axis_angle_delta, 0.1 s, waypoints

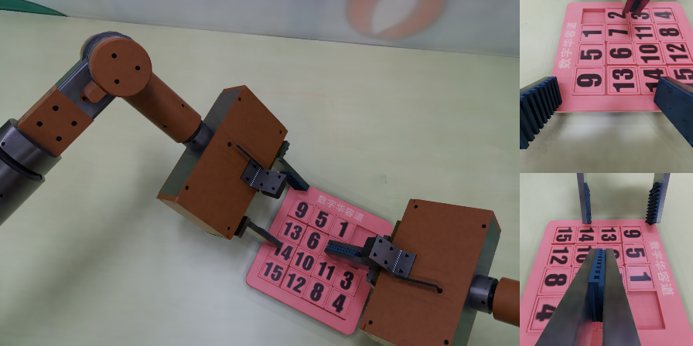R 336 -66 48, 37 68 -64, 88 -47 1, 0. L 396 -1 26, -32 -62 -71, -89 46 0, 79. Camera 242 41 556, 37 -2 -93, -1 -100 1

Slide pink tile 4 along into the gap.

right position: -1.4 0.0 -0.5; rotation: -0.70 -0.66 0.25 0.3
left position: -0.1 0.2 -0.2; rotation: 0.70 -0.20 0.69 0.7; gripper: 7.9
